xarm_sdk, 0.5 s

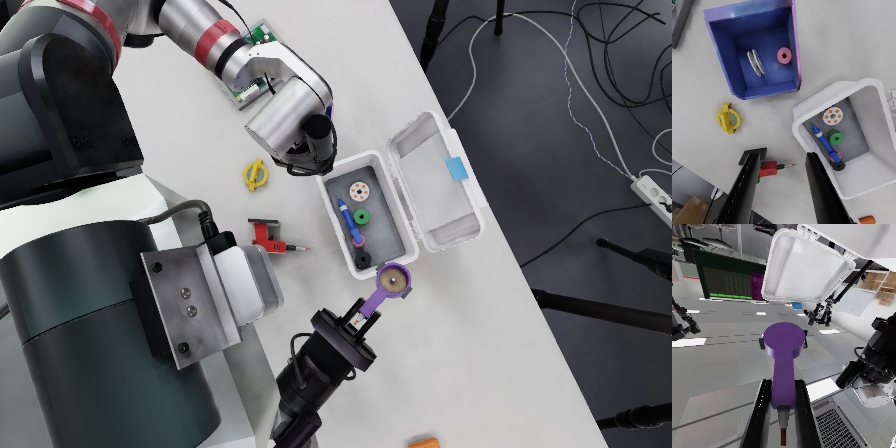R 210 -81 261, 88 44 21, -41 90 -16, 20. L 223 220 159, 2 1 -100, 80 -60 1, 48. Camera 182 -23 918, 6 14 -99, 91 -40 0
right.set_servo_cartesian([209.8, -81.2, 260.8, -38.2, 74.9, -12.7])
right.set_gripper_position(195)
left.set_servo_cartesian([223.4, 220.2, 159.3, 179.5, -0.8, 53.2])
left.set_gripper_position(467)

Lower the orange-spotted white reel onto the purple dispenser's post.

right.set_gripper_position(0)
left.set_servo_cartesian([254.4, 194.6, 214.2, 179.6, -3.3, 50.0])
left.set_gripper_position(473)
